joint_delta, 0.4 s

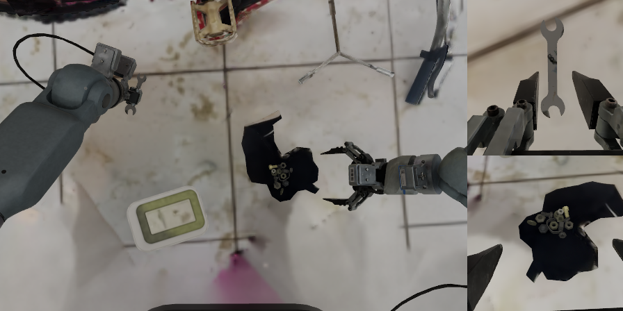R joints -14 34 -69 72 33 22 -41, 349 -197 118, -2 71 -71, 100 3 0, 100. L joints 11 -59 57 -49 -78 43 -4, 560 251 40, 20 -6 -98, -33 -94 0, 31. Camera 369 14 1001, 3 -1 -100, -1 -100 1

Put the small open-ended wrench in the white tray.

R500500500500500500500501 L492485534532477484514501
